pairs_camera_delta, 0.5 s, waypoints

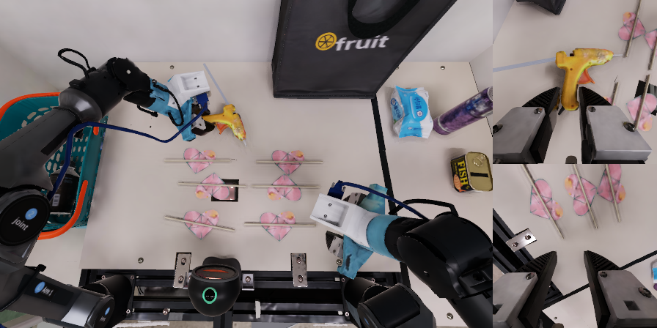R 196 125 477, -6 14 99, 43 -89 15, 49. L -105 -117 595, 50 11 86, 30 91 -29, 31. Camera 585, -1 -28 -96

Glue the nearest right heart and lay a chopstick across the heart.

R: position x=-3 y=+0 z=-1 rotation rx=+0.5 ry=-1.0 rz=+1.7 grip=+1 | L: grip=-31
